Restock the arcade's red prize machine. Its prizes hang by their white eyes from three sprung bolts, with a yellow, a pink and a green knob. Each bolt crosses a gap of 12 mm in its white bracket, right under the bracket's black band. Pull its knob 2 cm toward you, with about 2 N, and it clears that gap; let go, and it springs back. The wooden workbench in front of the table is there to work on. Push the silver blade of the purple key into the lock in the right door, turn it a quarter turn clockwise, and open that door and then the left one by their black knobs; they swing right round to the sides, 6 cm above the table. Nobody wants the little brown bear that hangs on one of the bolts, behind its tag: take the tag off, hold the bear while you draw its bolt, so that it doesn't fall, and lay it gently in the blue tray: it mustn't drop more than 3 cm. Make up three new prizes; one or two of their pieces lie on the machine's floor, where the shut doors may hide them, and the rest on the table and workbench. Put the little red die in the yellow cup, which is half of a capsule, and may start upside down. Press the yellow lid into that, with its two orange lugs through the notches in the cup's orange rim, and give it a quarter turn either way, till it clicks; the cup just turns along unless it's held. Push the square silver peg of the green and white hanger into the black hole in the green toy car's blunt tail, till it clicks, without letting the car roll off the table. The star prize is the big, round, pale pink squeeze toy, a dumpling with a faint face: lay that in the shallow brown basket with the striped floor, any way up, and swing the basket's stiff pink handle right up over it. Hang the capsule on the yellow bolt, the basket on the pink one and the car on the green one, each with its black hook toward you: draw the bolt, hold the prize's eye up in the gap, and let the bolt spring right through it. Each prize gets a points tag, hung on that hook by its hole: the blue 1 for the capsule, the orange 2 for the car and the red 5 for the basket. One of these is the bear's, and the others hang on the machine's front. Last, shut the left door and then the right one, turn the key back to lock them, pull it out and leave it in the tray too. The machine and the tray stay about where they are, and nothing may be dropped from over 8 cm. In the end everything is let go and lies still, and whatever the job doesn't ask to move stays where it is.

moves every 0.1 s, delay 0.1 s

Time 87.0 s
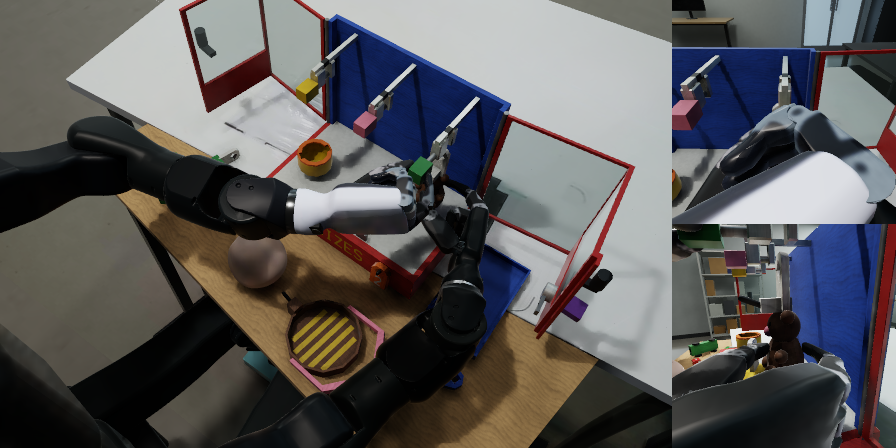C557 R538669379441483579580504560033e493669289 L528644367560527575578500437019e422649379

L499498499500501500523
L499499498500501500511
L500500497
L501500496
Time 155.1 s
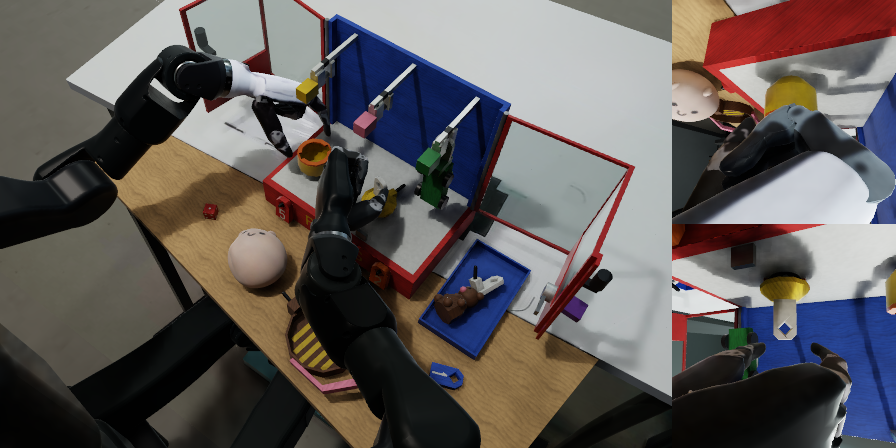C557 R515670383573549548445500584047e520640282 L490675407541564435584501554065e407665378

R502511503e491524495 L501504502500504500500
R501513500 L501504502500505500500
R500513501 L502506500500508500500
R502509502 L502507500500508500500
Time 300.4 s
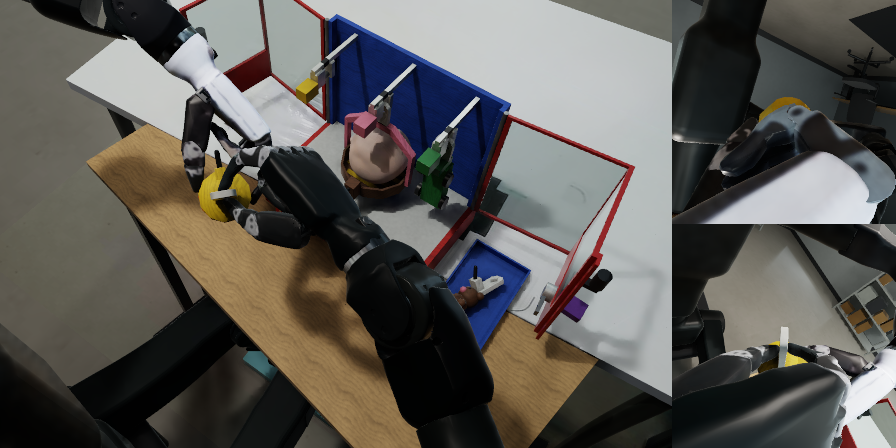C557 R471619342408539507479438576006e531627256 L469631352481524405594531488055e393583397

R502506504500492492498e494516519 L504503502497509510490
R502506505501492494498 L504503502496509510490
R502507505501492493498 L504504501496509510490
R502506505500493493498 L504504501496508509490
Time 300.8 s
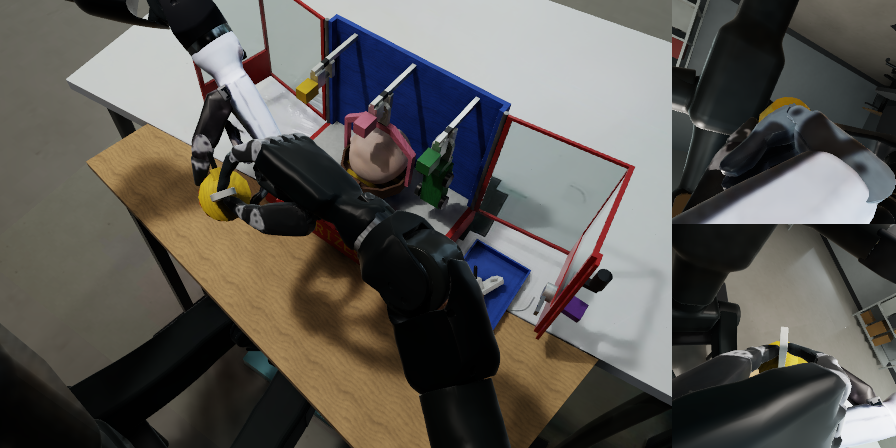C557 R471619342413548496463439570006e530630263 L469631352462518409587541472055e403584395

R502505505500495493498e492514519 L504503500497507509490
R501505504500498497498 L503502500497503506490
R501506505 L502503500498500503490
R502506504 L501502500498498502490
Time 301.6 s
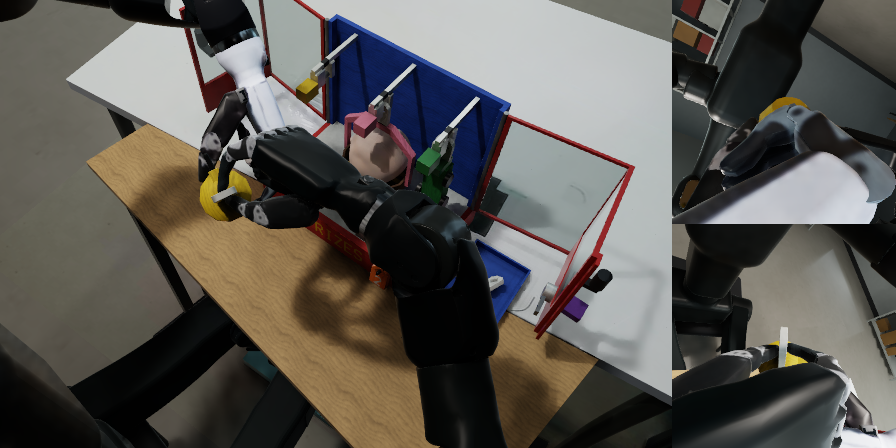C557 R471620342416554490454441566006e528632268 L470632352452514413580547463055e410587392

R502504503 L501501500498497502490
R502504503 L501501500498498501490
R501504503 L501501500498498501490
R502504504 L501501500498497502490
R502504504 L501501500498497502490
R502504503 L501501500498497502490
R502501501 L501501500498497502490
R503498499 L501501500498498502490
R504495498 L501501500498498502490
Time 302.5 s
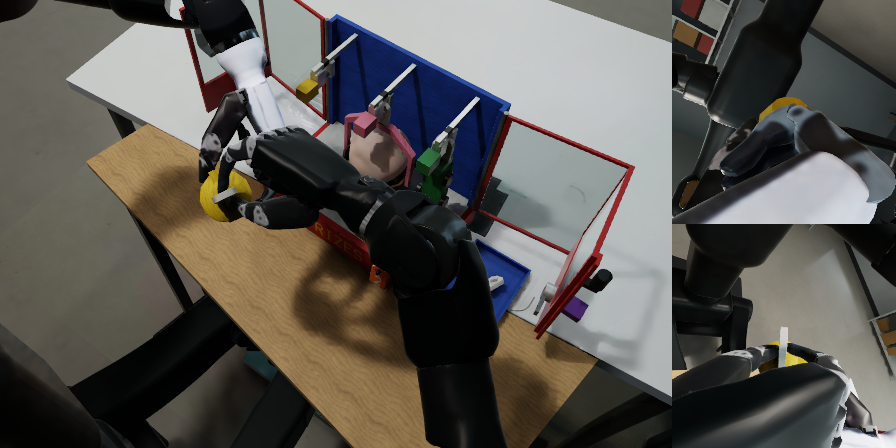C557 R472620342416554490454441566006e528633268 L470632352452513413580546462055e410587392

R504495497e496512502 L501502501
R504494496e494516504 L500502503
R502492495 L498504504
R501495497 L498504504
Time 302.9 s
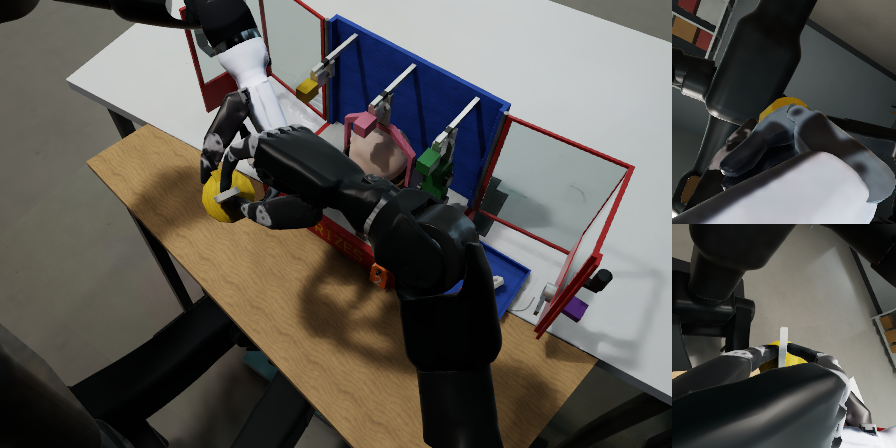C557 R473618341417555490454442568006e527635268 L471630351453511413581545462055e411587392

R501497498e498504501 L499503504
R501497498e498504501 L499503503
R501497499 L499502503
R501497499 L499502502
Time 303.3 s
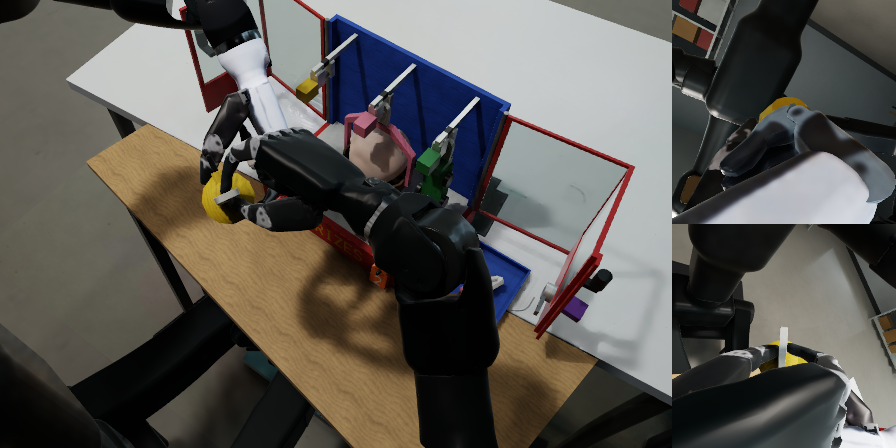C557 R473618340416554490455442568006e526637268 L471630350452511413580546462055e411587392

R501497499 L499502502
R501498499 L499502502
R501498499 L499502502
R501498499 L499502502
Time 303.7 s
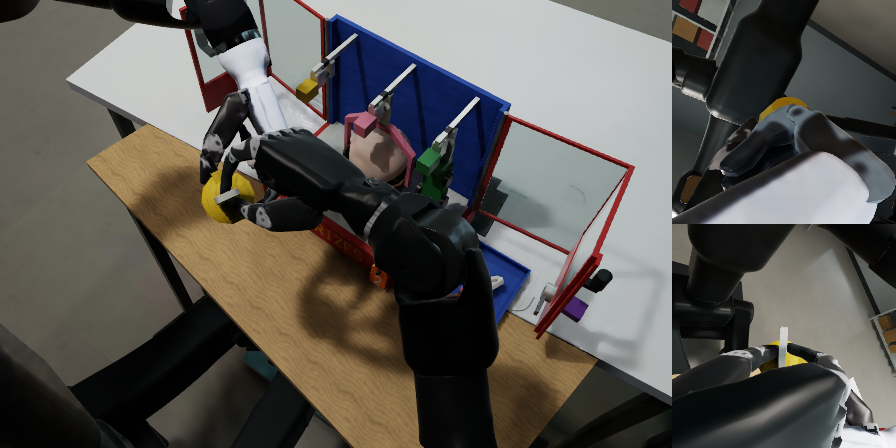C557 R473618340416554490455442568006e526637268 L471630351452511413580546462055e411587392

R501498499 L499502501
L499502501
L499502502
L499502502
L499502502
R500499500500500500527 L499502502
R500499500500500500527 L499502502
R500500500500500500514
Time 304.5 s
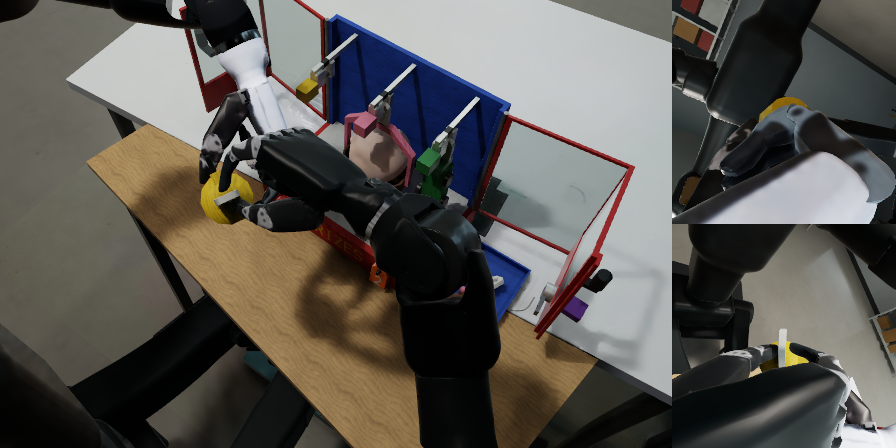C557 R473617340416554491455442568016e526637268 L470631351452512413580548463055e411587392

R498505501 L503495497
R498505501 L503495497
R498503501 L502497498
R499502501 L501498498
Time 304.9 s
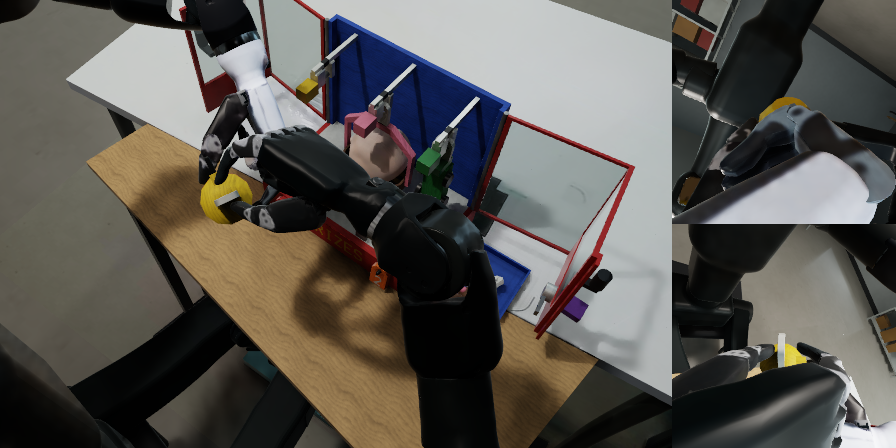C557 R473617340416554491455442568023e526637268 L470632352452512413580548463055e411587392

L501498499
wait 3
R509494501500500499512
R519488503500500499512
R526482505500501499507e499492511
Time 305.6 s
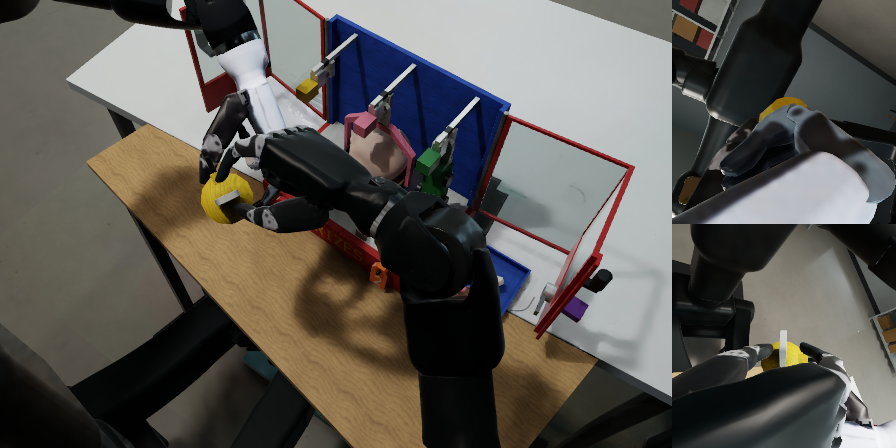C557 R475617340416554490455442568029e527636269 L470631352452511413580547463055e411587392

R530478506e499491513
R518484509502504495500 L495508497498495499490
R506493511502507489500 L490516494496490498490
R500497511502508486500 L481525495495486498490
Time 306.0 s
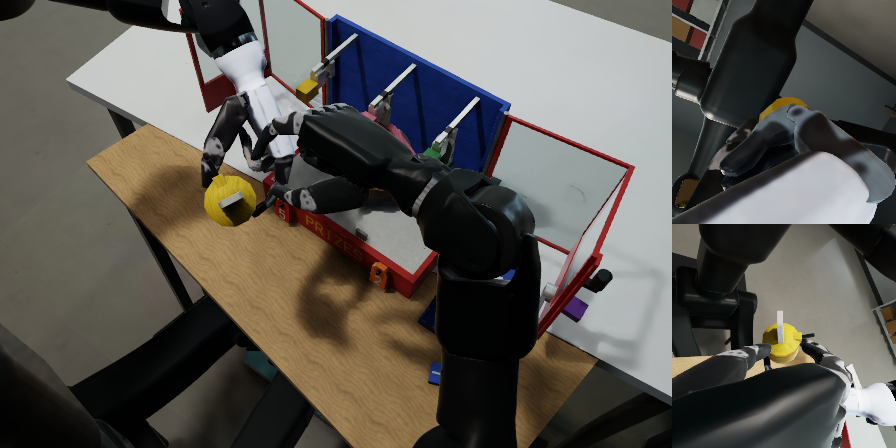C557 R484612343420559494454445570032e527632272 L471632350457512410583544466055e408588394

R499499512502507485500 L478531497495483497490
R497502514503506485500 L481530505496483496490
R496503515505505486500 L486526511496483495490
R495504515506503486500e497496511 L492523516497482494490
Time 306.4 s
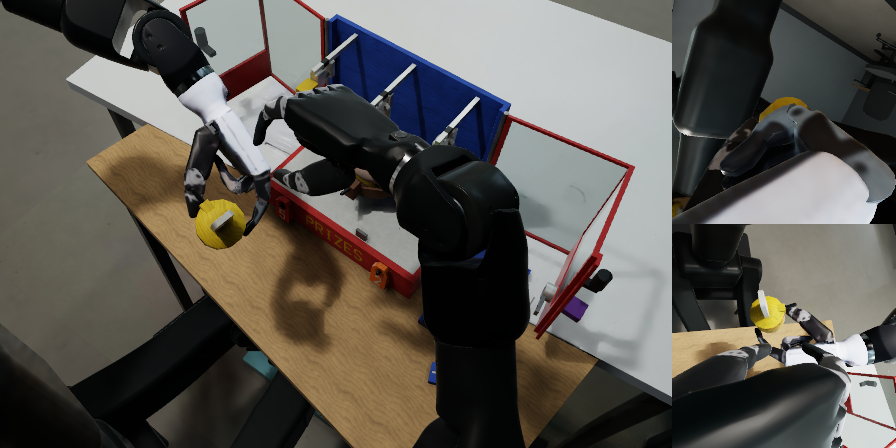C557 R484613349434575505451452573032e528627273 L466642349479508403592537483055e395592400

R495505516506503486500 L495521517497482494490
R493505517506502487500 L498518519497482494490e470526509
R493506517506502486500 L499517520497482494490e472526507
R493507517506502486500 L500517521496482494490
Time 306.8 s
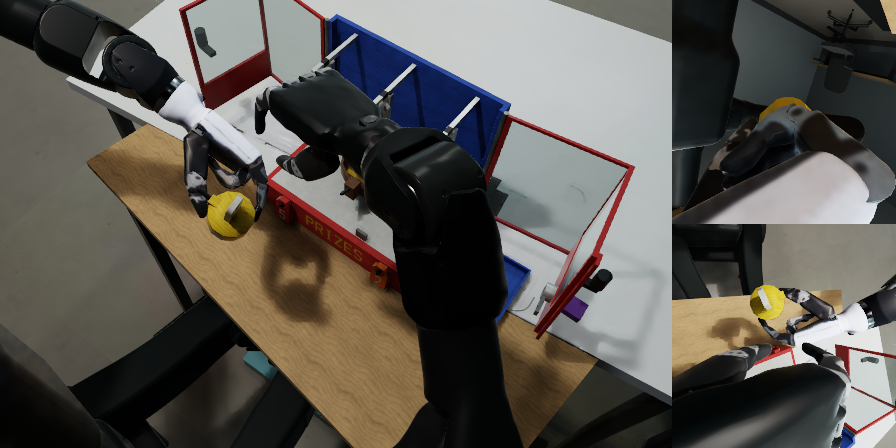C557 R484616356451586515446457572032e527625277 L467648356506506400596527507055e384600403

R493507517506501486500 L500517521497483494490
R494508518506501486500 L502515520497483494490
R493508518506501486500 L503514519497483494490
R493508518506500487500 L502514519497482494490
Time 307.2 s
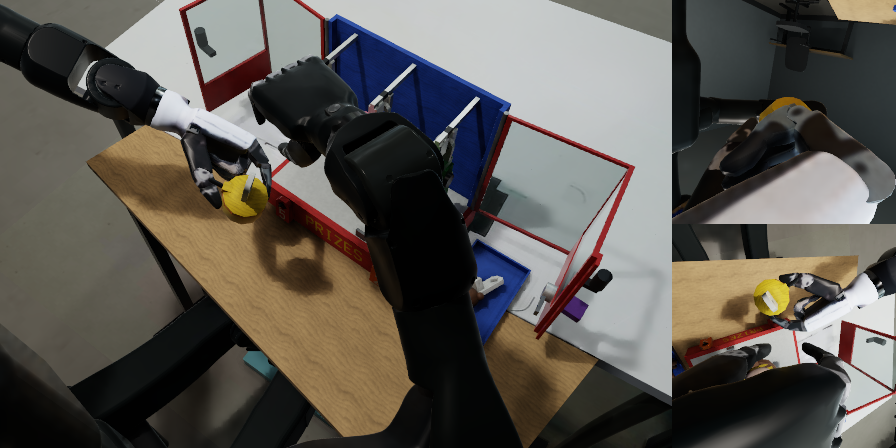C557 R483620364471593524441463571032e525624281 L470653366531500405593518531055e377608405

R493508518506500487500 L502514519498483493490
R494509518506500486500 L502514518498483493490e486529499
R493509517506499486500e497491510 L502514518497483494490e487532498
R493509517506499486500e497489508 L501515517496483495490
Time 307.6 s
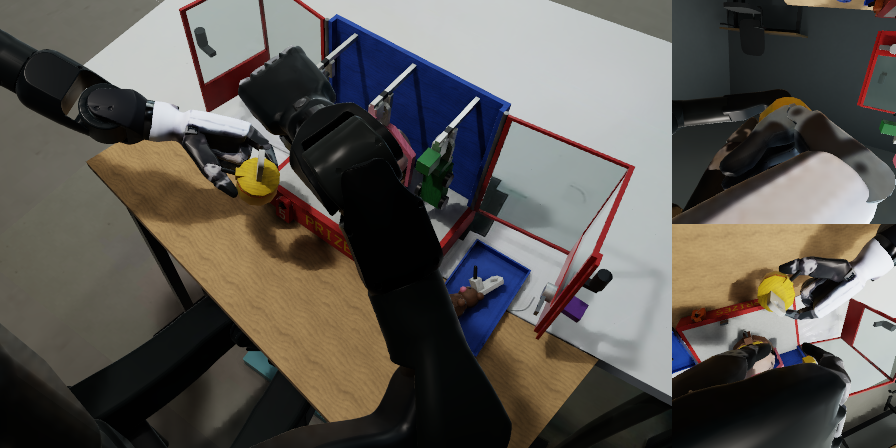C557 R482625371491594533435470570032e523623286 L472656374554494416584509554055e373616405

R496508518506499485500 L501517517497483495490
R496507518506499486500 L502514515497483494490
R495509518506499486500 L503512513497484493490
R495510518506499486500e496488509 L503512512497484494490e498536493
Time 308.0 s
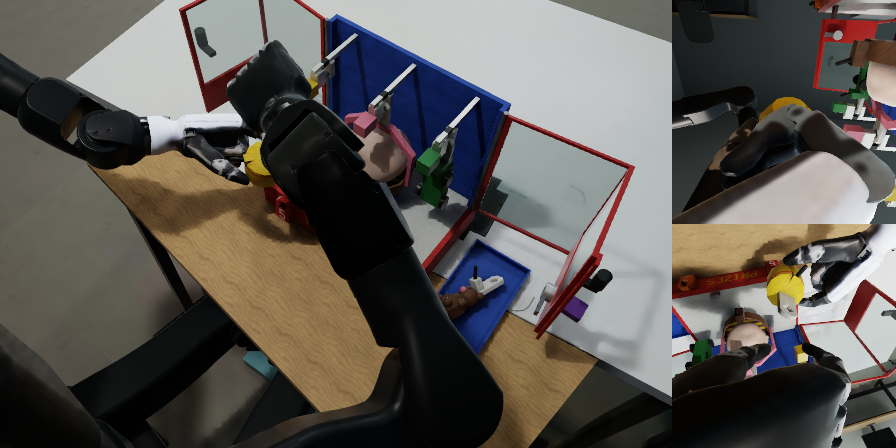C557 R482628379511590541429478567032e521621290 L474661384574486434567504574055e370626404

R495511518506499487500e497485508 L504513513497484494490e499539491
R499508518506500485500 L502514512497483494490
R499507518506500485500 L502515511496483495490
R496508518505498486500 L505511511497483495490
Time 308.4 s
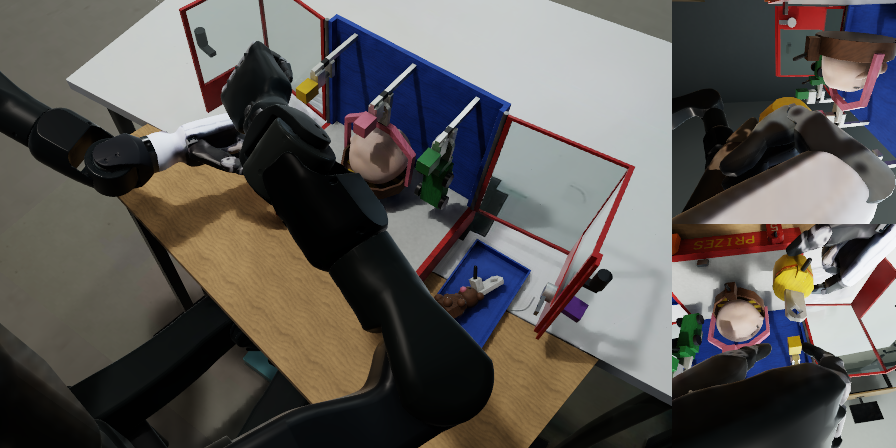C557 R481633386530582549425488565032e520618293 L475664392586478455547501588055e371639401

R496509517505498487500e493489512 L507509510498483495490e508542483
R497508514504498489500e495485509 L508508509497484496490e509545480
R499504512503498490500 L506512509495483496490
R500499507502500495500 L514512511497489498490
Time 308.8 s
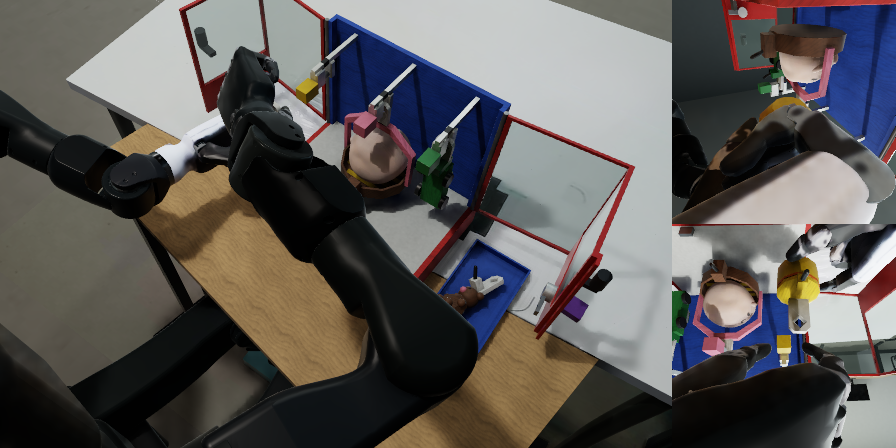C557 R481637392542572555422498563032e517616297 L477665399593471478523501597055e375651396

R499499503 L523512512497495499490e517530480
Re500489501 L526507515e519520486
Re501487500 L523502515
R502497500 L516501509
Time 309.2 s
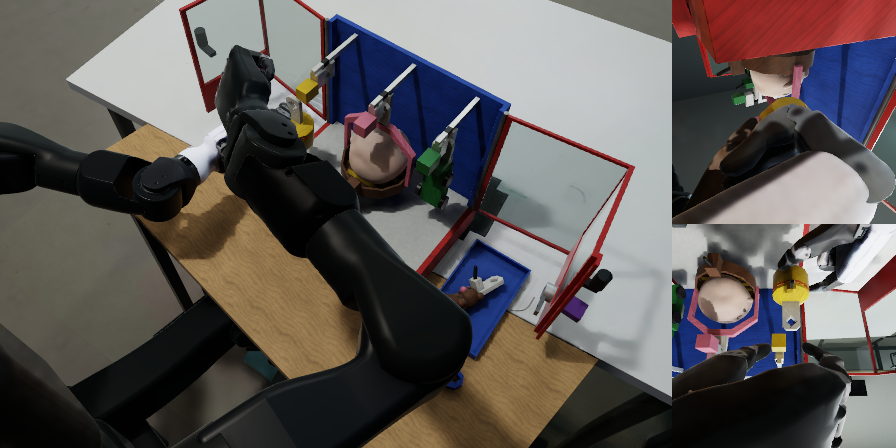C557 R479638393544571555422500562032e516614299 L484670405595471487515504599055e380662389

R503496500 L515497508
R502498500 L515494508e512504496
L514494507e511505495
L511497505
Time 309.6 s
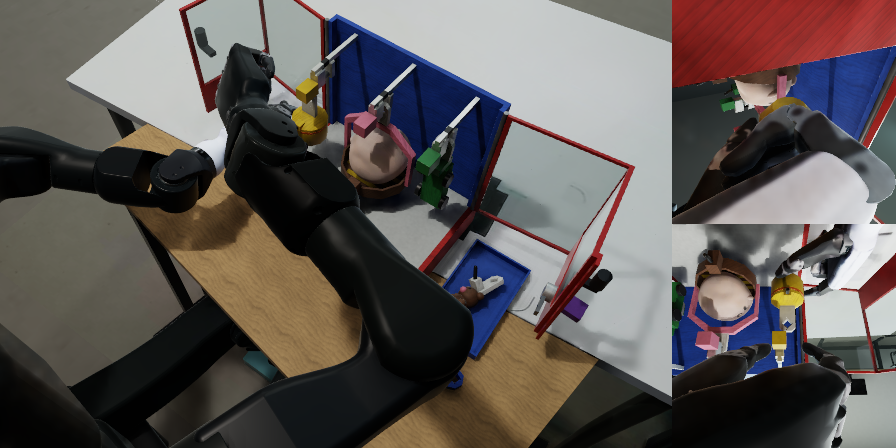C557 R480636393544570556422499563032e517612299 L489670409595471487515504599055e384663388

Re500491500 L508500502
Re500491500 L508495502
L508493502
L508493503
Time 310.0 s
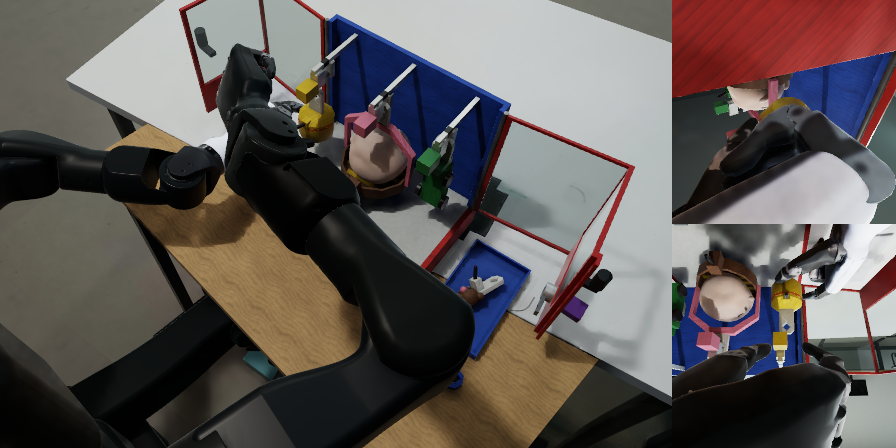C557 R480637393544570555422500563032e517610299 L492671411595471487515504599055e387663387

L508493503
L507493502
L505494500
L504496499
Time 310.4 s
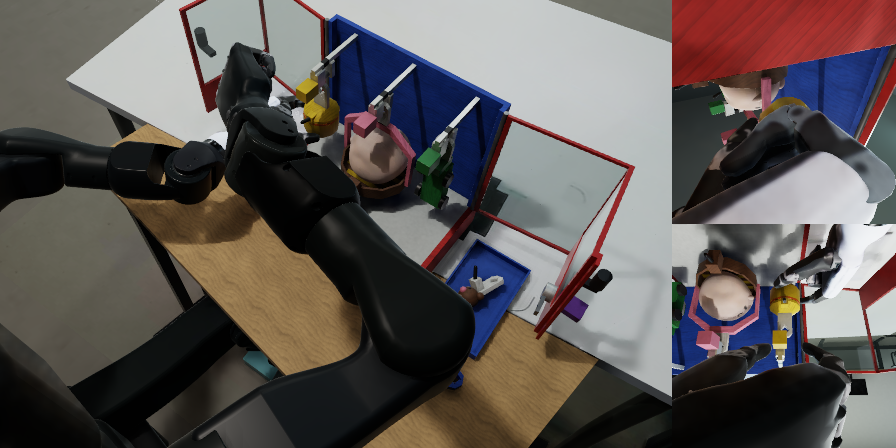C557 R480636393544570556422500563032e517610299 L494670413595471487515504599055e388663387

L503496498
L502496498
L502496499
L502497499
L502497499
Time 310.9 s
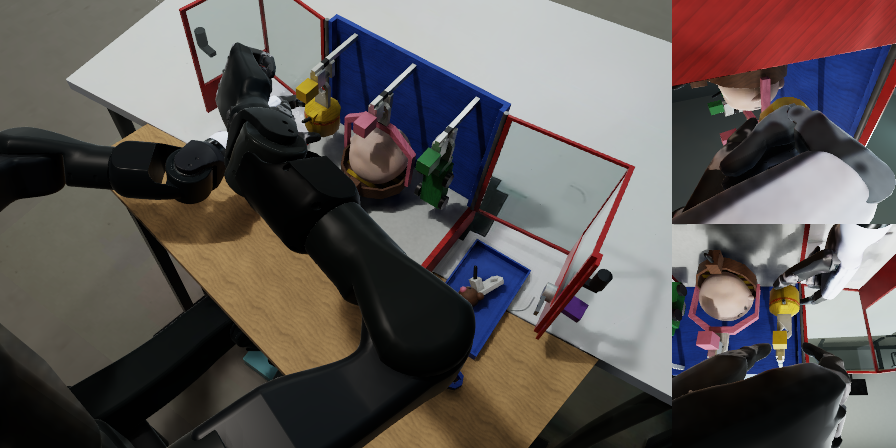C557 R480637393544570556422500563032e517610299 L494669413595471487515504599055e389662387

L501498499
hold
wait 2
R508501506 L501502499
R516501512 L501504497
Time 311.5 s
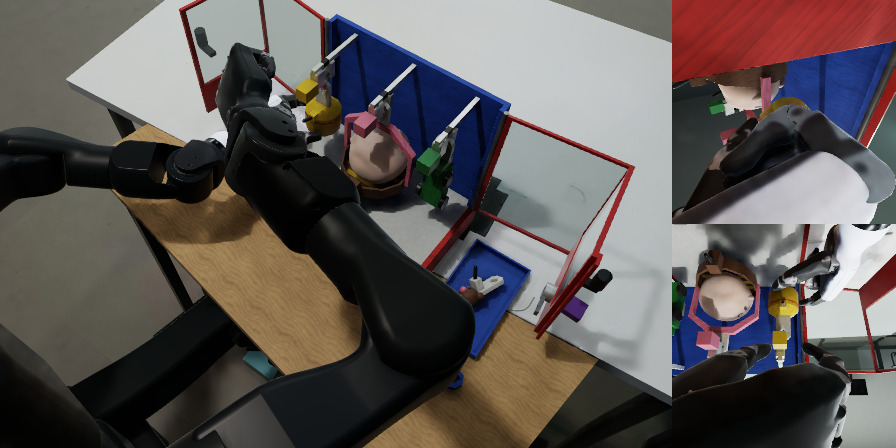C557 R480636394544570556422499562032e517610299 L494669412595470487515503599055e389662387

R521504515 L501504497
R517507514 L500503498
R512507510 L499504500
R507508508e497495504 L499504500
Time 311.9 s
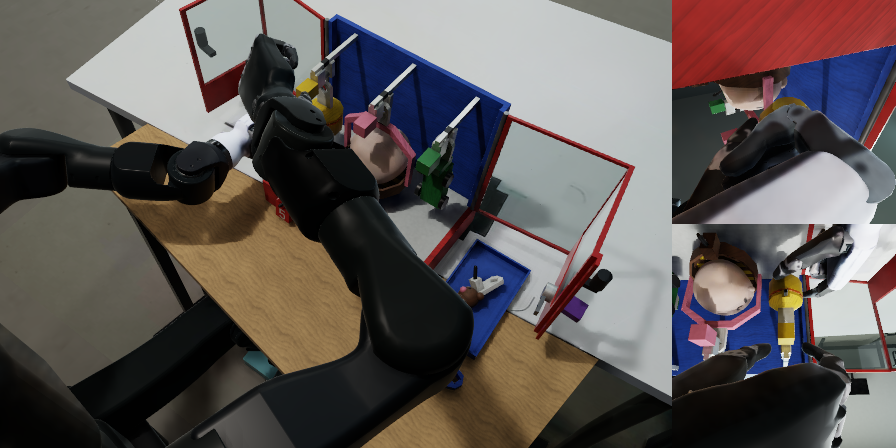C557 R487637398544570556422499563032e516610299 L495669412594470486515504599055e390663387

R505509507e497494504 L499503499
R505507506 L499503499
R503504506 L499503500
R502503504
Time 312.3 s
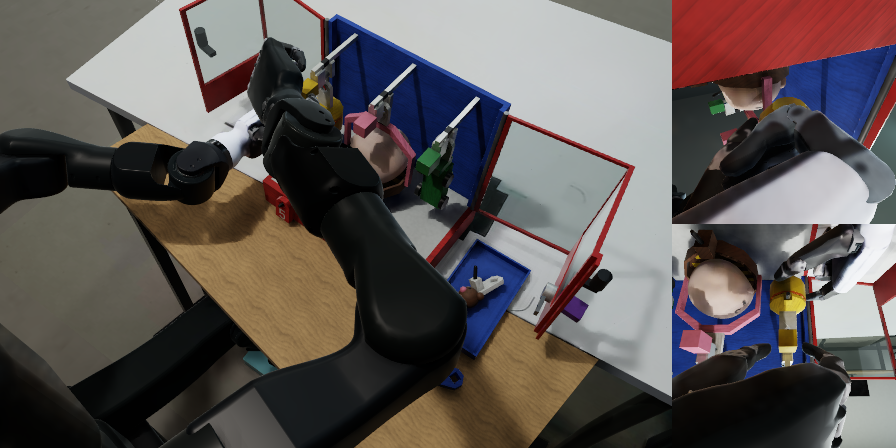C557 R489640401544571556422499563032e515609300 L495669412594470487515503599055e390663387

R502505503
R503506504
R504507505e497497504
R502505503e497495503
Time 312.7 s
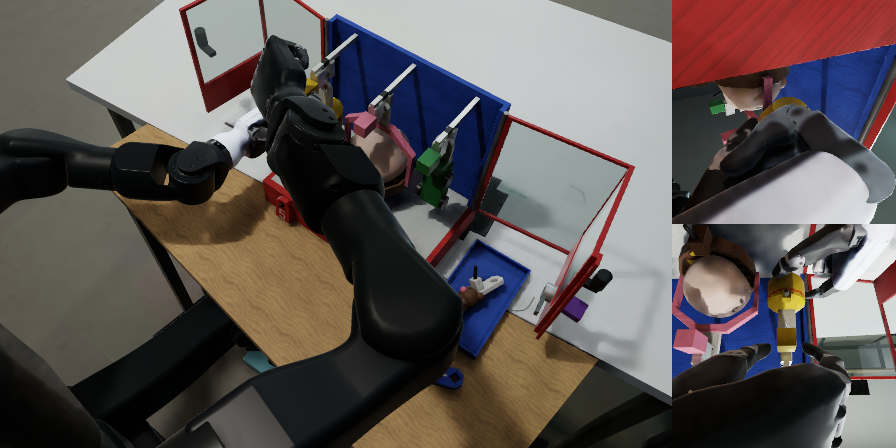C557 R490641402544570556422499563032e515609301 L495669412594470486515503599055e390663387

R501501502
R499497502
R499498501
hold
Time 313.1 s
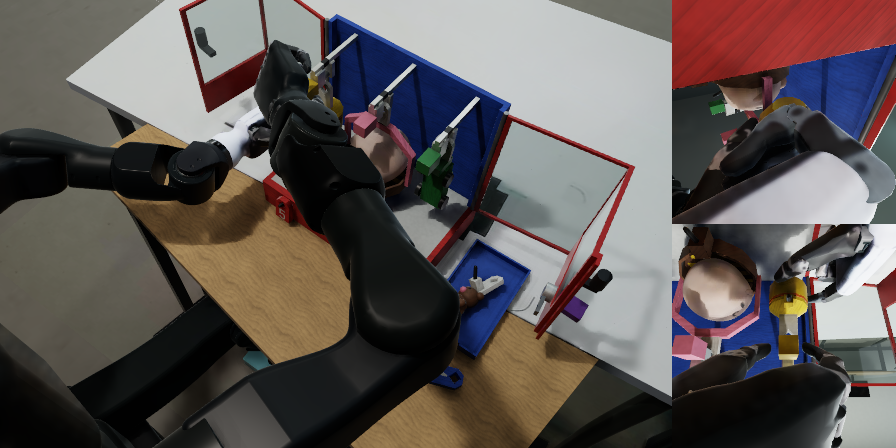C557 R491643402544570555422500563032e514608301 L495669412594470486515503599055e390663387

hold
R500500501500500500474
R500500501500500500474
R501500500500500499489
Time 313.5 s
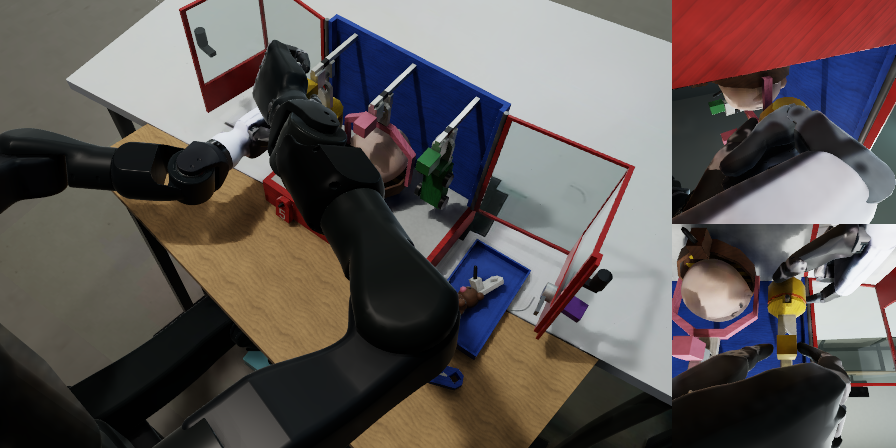C557 R490643403544571556422500562022e514608302 L495669412594470486515503599055e390663387

R501500500500500499494
R501500500500500500494
R501500500500500500494
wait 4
R497500495
R494500491
R492501488
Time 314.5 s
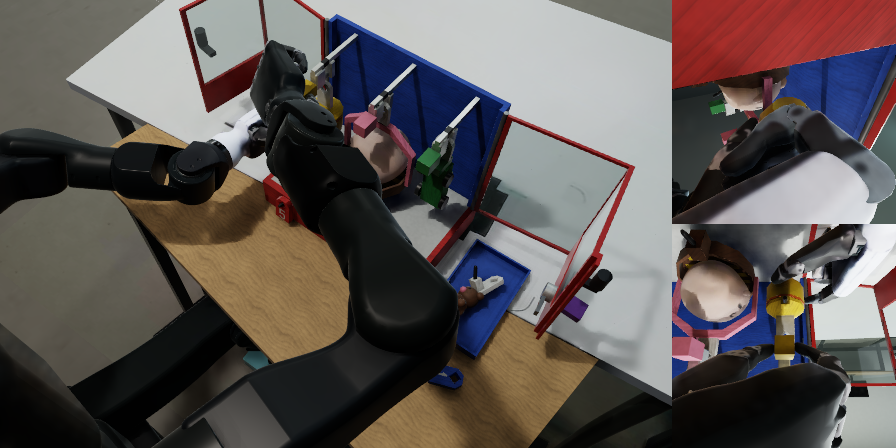C557 R489643402544571556422500562020e514608302 L495669412594470486515503599055e390663387

R491500488
R495500492
R498500496
R499500497 L500494500
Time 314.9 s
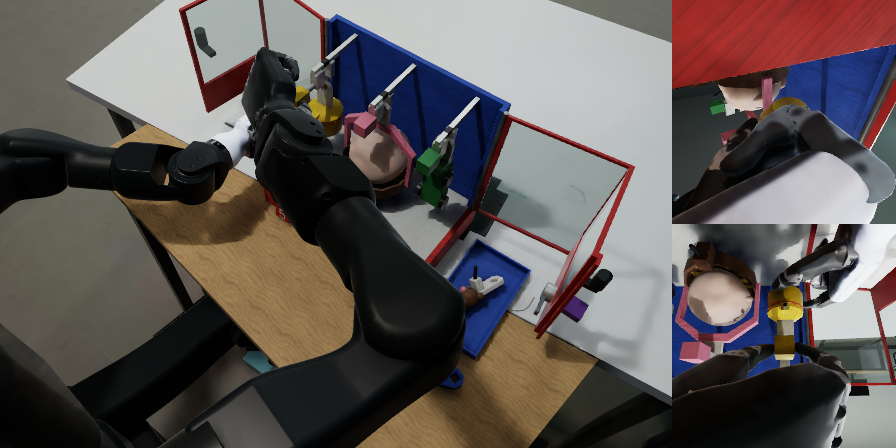C557 R487643399545570556422499563020e515608300 L495669412594470486515503599055e390663387

R499500497 L500489500
R498500497 L500488500
R499500497 L499487502
R499500497 L500486503
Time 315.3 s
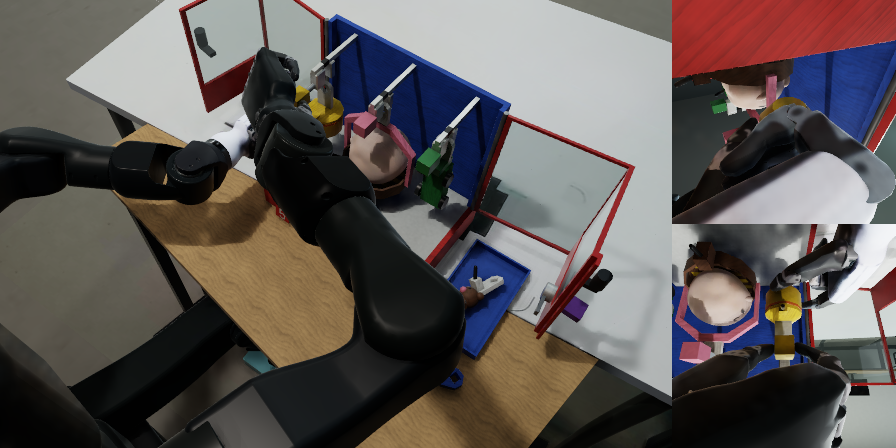C557 R487643399545570556422499563020e515608300 L495668411595471486516504599055e389662388

R498500497 L500488503
R499500497 L500488502
R499500497 L500488502
R499500497 L500490502
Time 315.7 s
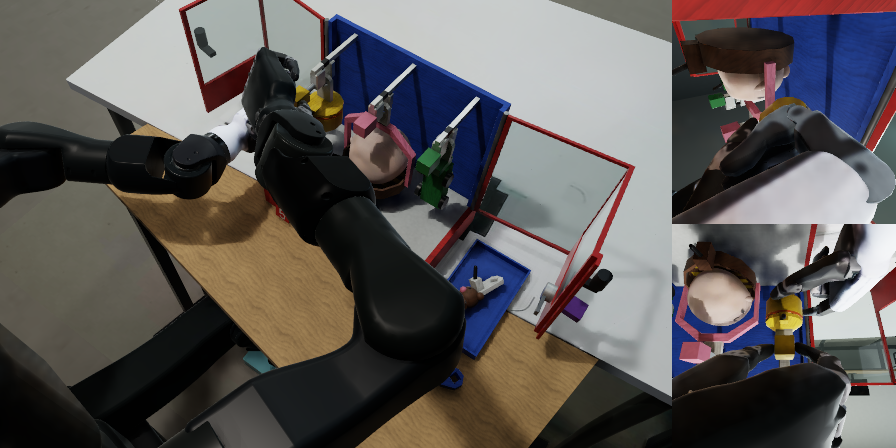C557 R487643399545570556422499563020e515608300 L495664411595471486516504599055e389661389

R498500497 L500492502
R498500497 L499495502
R499500497 L499497502
R499500497 L500497502
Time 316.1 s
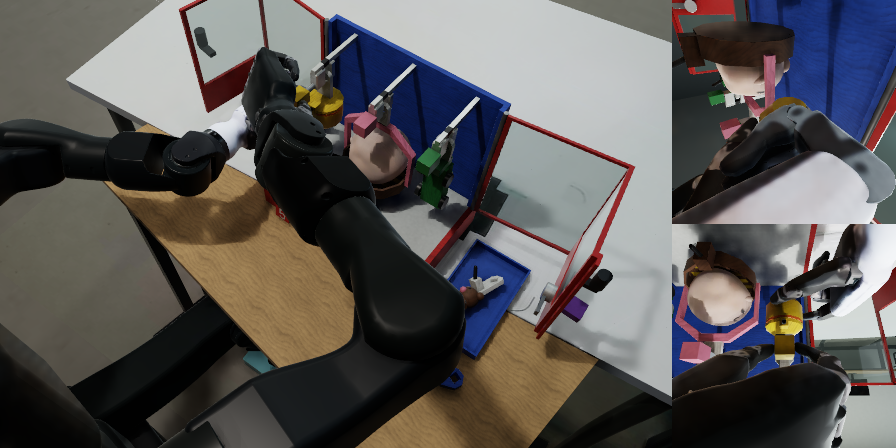C557 R487643399545570556422499563020e515608300 L495663411594470486516503599055e389660389

R498500497 L500497502
R499500497 L500497502
R499500497 L500498502
R499500497
R499500497
R498500497
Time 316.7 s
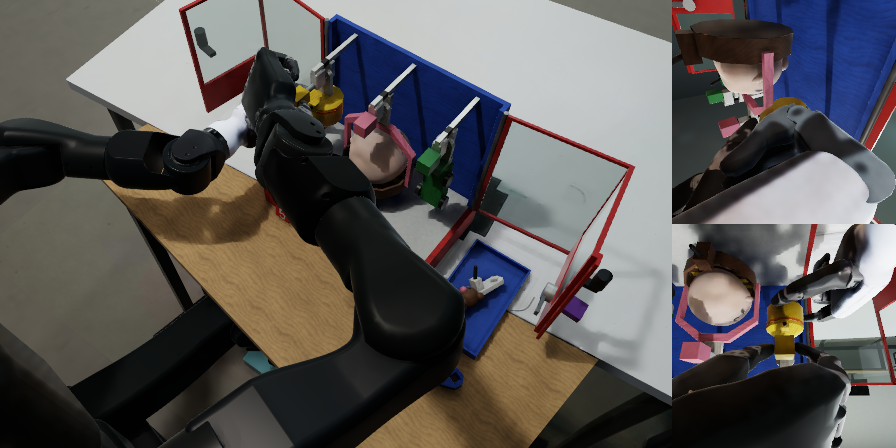C557 R487643399545570556422499563020e515608300 L495662412594470486515503599055e389660389

R499500497
R499500497
R499500497
R499500497499499500523
R499500497499499500523
R498500497499499500511
R498500500
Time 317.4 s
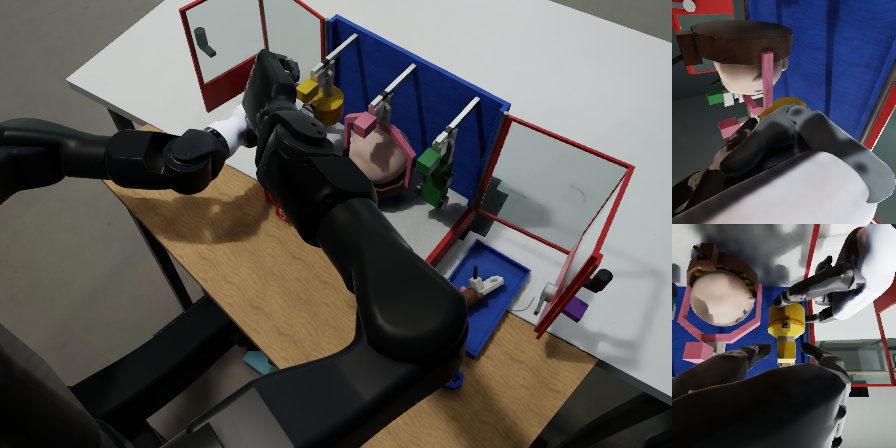C557 R487643398544570555422500562031e516608300 L495662412595471486515503599055e389659389

hold
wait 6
R495492494
R490485488
R488484490
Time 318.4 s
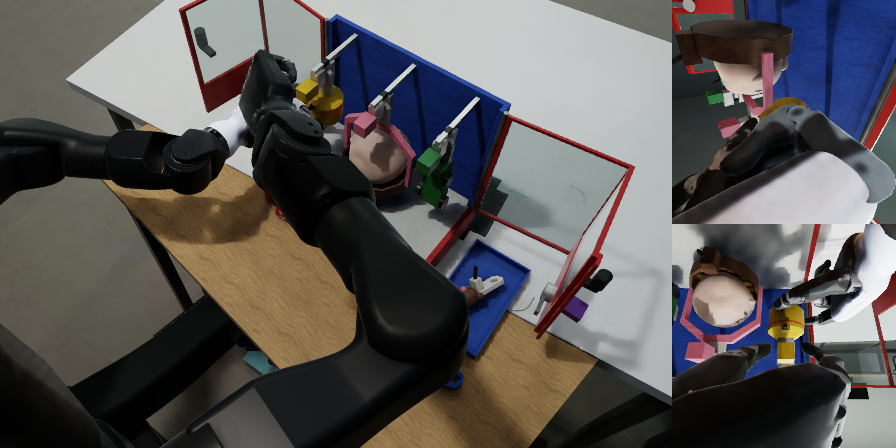C557 R485642397544571555422501562032e516607299 L495662412595470486515503599055e389659389

R492489494
R494494496
R494496497
R495495497
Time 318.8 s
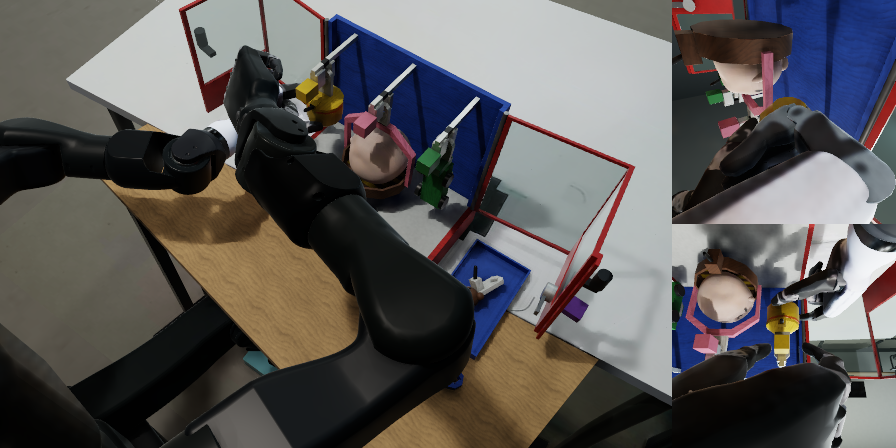C557 R482639394544571555421501562032e516605299 L495662412595470486515503599055e389659389

R494495497
R495496497
R497498498
hold
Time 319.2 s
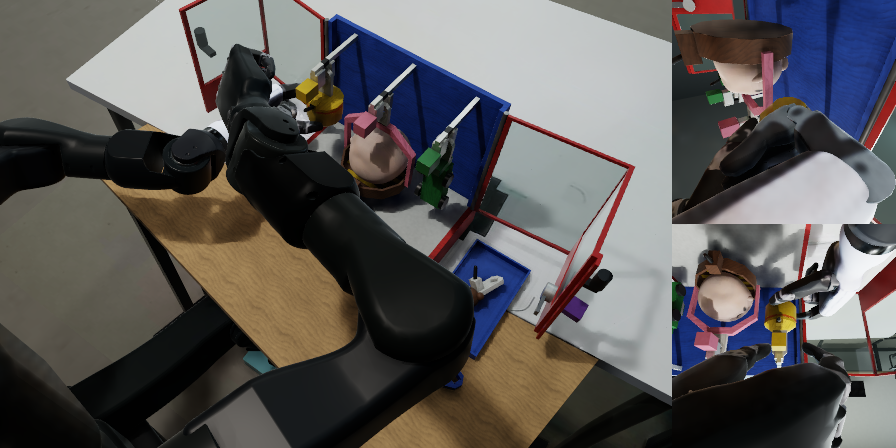C557 R480637393544571555421501562032e516604299 L495662412595470486515503599055e389659389

hold
hold
L500500500500500500520
L500500500500500500520
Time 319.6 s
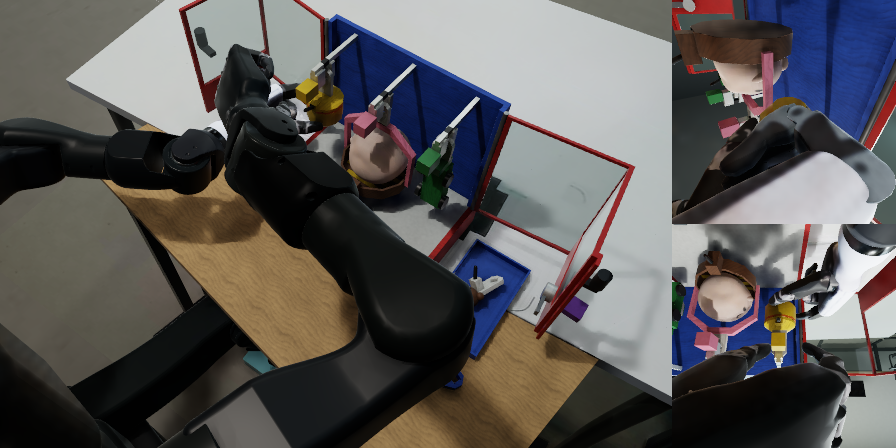C557 R480637393544571555421500562032e516604299 L495662412595470486515503599056e389659389

L500500500500500500511
L500501499500500500505
hold
hold
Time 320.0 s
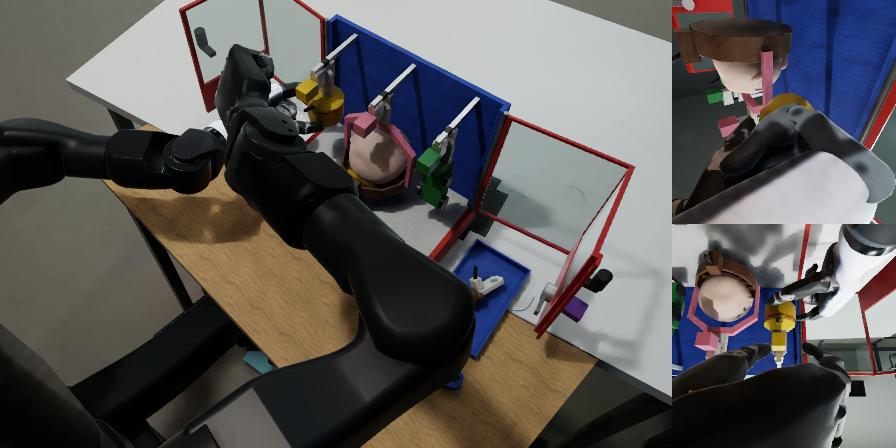C557 R480637393544571555421500562032e516604299 L495662412594470486515503599065e389659389

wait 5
R505503496500502501513 L488504502
R508505493499503502513 L480506503
R508506492499503503507 L477509505
R506504495499502502500 L483509505
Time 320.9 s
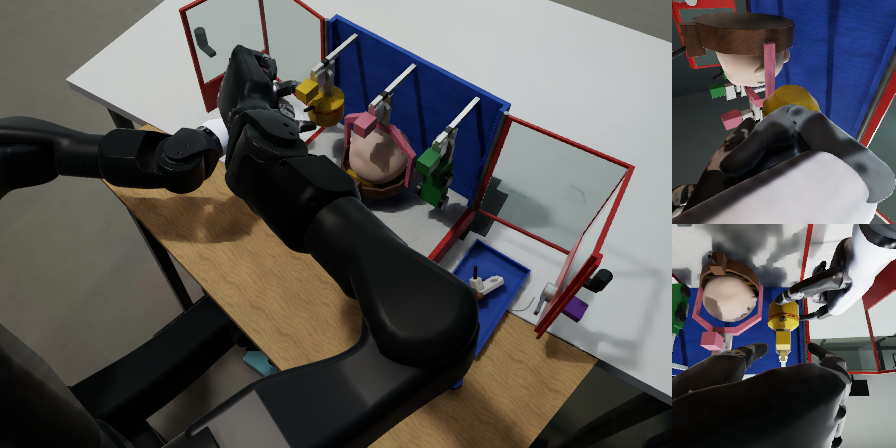C557 R481637392545571555423499564042e517604298 L492661412594469486516503599065e386659390

R506505494499502502500 L488507501502501501500
R507505493499502503500 L491504499503501501500
R508506492498503503500 L492505500503501501500
R507505494499503502500 L493506499503501502500
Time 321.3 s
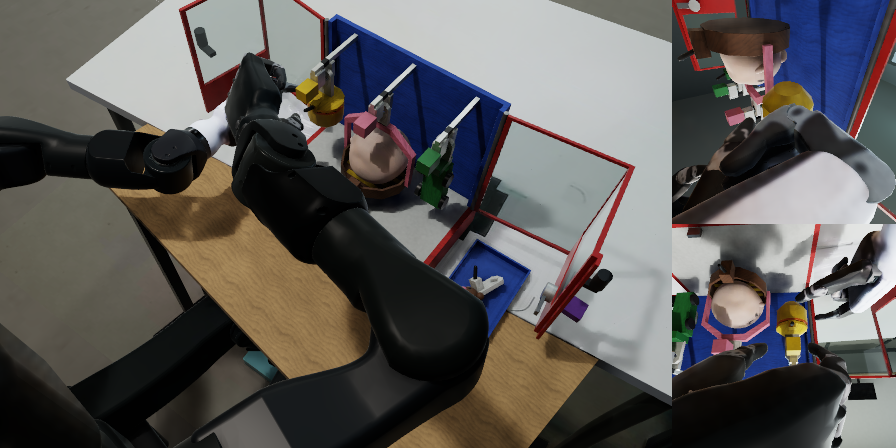C557 R484639390544573552425498566042e519605296 L487663413594469485516500599065e382660390

R505504495499502502500 L493506499502500502500
R504504495 L494504499502500501500
R506504495499502502500 L494504499503501501500
R505504495499502502500 L494505499503501501500
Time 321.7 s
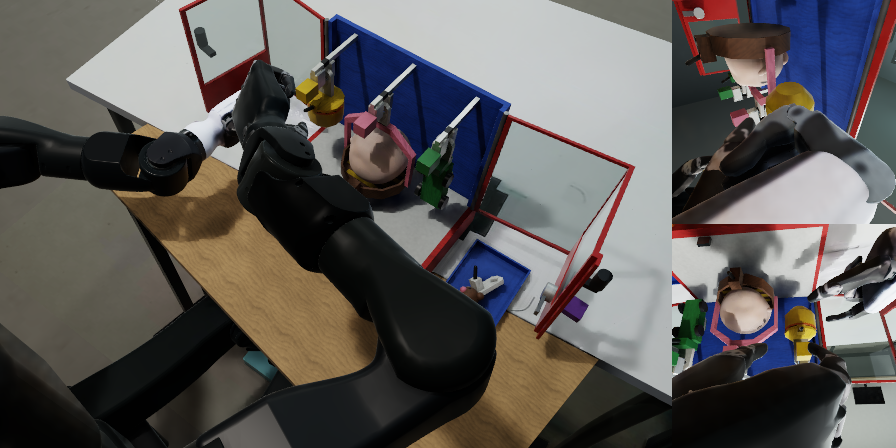C557 R486640388544575550427497568042e520606294 L485664413594471483516497599065e380660391

R503503497 L496504500
R501501498 L498503499
L499502499
L499502499
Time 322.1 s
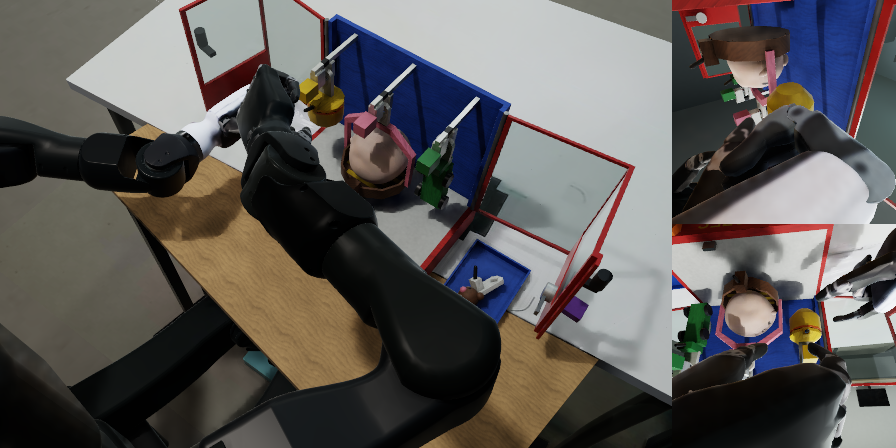C557 R487641387544575549428497569042e520606293 L484664413594472483517495598065e379660391

hold
hold
R509507491499504504500 L498503495508501502480
R519514481498507506500 L497506491515503504480
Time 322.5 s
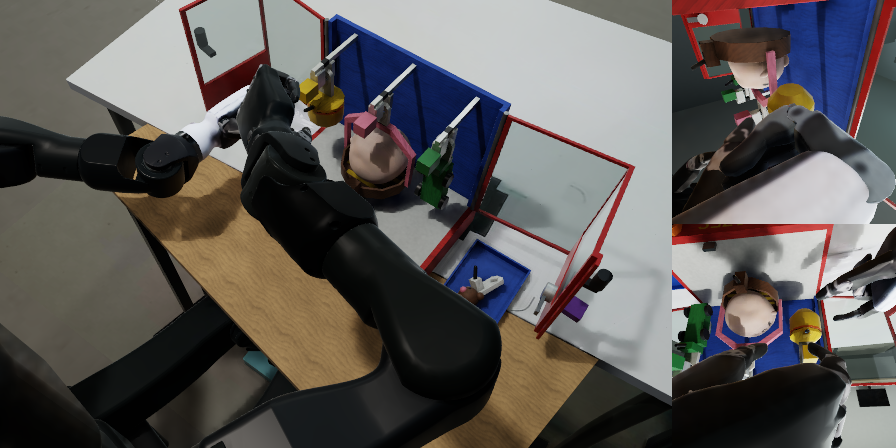C557 R487641386543576549428496569042e521607292 L484665412594473481517493598063e378660391

R517513484498506504500 L498506494510502503490
R518514483497506505500 L498507495510501503500
R520515479497508507500 L499507491516502504500
R515510484498506504500e508518483 L499506494510501503500e498508495
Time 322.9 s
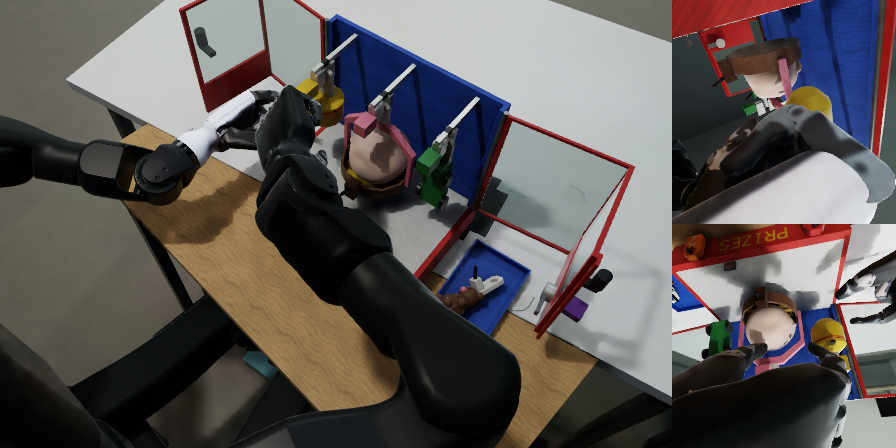C557 R493645380541580543435493576042e524610286 L484666408594481473522475594052e377660391

R518513482497506504500e508521481 L500505494510501503500e498509494
R519517478497507507500 L500507490515502504500
R515515483498506505500 L501508490509502503500
R518514482498507504500 L502508491510502504500
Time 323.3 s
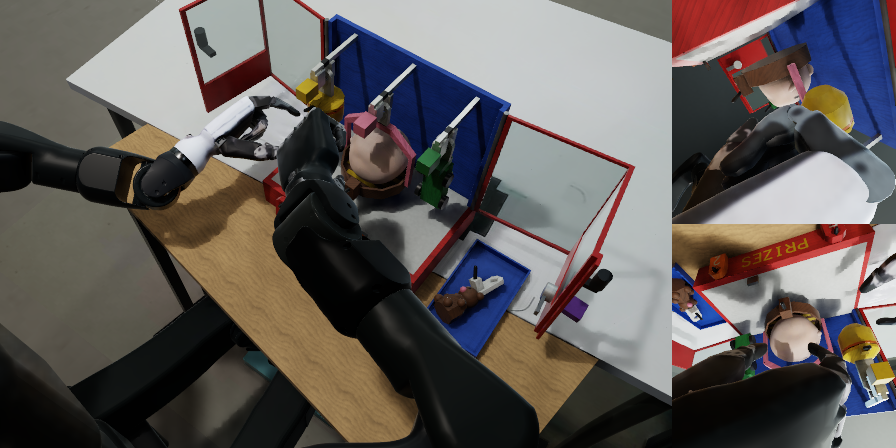C557 R500650373539585537443491581042e527616279 L483668405594490467526459587052e377662390

R520515478497508506500 L504506488516502504500
R515511484498505504500e504517482 L504504492510501503500e502507495
R518513482498507504500e503520480 L505503491510502503500e501509494
R519517477497508507500 L505504487515503503500
